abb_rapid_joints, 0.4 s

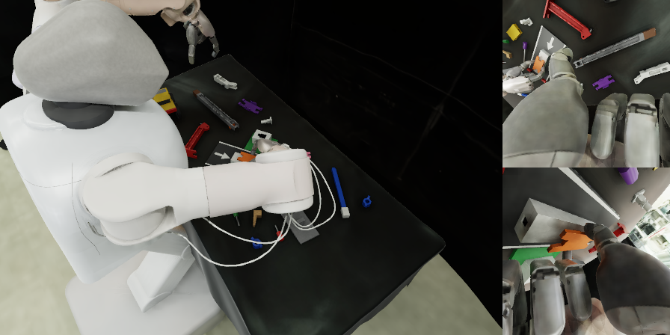R joints 94 -25 -49 80 -65 -20 15, 422 -4 39, -25 43 -87, -86 -51 0, 37, tips -48 -74 200, -45 -120 199, -22 -78 97, -3 -80 91, 16 -85 80. L joints 116 -67 -19 95 -63 51 -32, 453 335 258, -33 4 -94, 91 29 -30, 98, tips -59 44 196, -61 160 195, -25 78 97, -3 80 93, 15 86 83. Camera -18 -594 950, 36 49 -79, 80 -61 -1
T_ROB_R: MoveAbsJ [94.4,-25.2,-49.4,79.9,-64.7,-19.8,15.1], vmax, fine, tool0;
T_ROB_R: g_MoveTo 36.8;
T_ROB_R: Set_thumb [-48.2,-74.3,199.9];
T_ROB_R: Set_index [-45.0,-120.4,199.3];
T_ROB_R: Set_middle [-21.8,-78.3,97.3];
T_ROB_R: Set_ring [-2.6,-79.6,90.7];
T_ROB_R: Set_little [15.7,-85.5,80.2];
T_ROB_L: MoveAbsJ [115.9,-66.9,-18.7,95.5,-63.4,51.5,-32.4], vmax, fine, tool0;
T_ROB_L: g_MoveTo 97.9;
T_ROB_L: Set_thumb [-59.2,44.3,196.5];
T_ROB_L: Set_index [-60.7,160.3,195.1];
T_ROB_L: Set_middle [-24.7,78.4,97.4];
T_ROB_L: Set_ring [-2.9,80.1,93.3];
T_ROB_L: Set_little [15.0,85.5,82.9];

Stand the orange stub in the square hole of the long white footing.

T_ROB_R: MoveAbsJ [93.8,-24.9,-49.4,79.3,-64.7,-20.1,15.2], vmax, fine, tool0;
T_ROB_R: g_MoveTo 20.1;
T_ROB_R: Set_thumb [-48.3,-74.2,199.9];
T_ROB_R: Set_index [-45.1,-120.5,199.3];
T_ROB_L: g_MoveTo 98.0;
T_ROB_L: Set_thumb [-59.2,44.3,196.4];
